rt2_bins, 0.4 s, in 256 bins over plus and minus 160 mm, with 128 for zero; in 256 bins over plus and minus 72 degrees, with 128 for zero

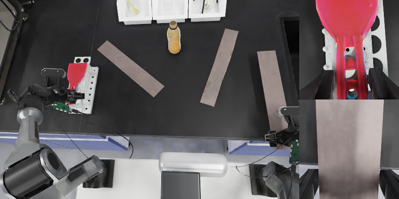R 132 -336 61, 23 2 -97, 7 -100 0, 64. L 272 403 111, 42 0 -91, -7 -100 -3, 35. Camera -20 -9 834, 34 14 -93, 4 -99 -14

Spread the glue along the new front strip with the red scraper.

0 128 128 128 128 128 128 192 128 128 129 128 128 128 255
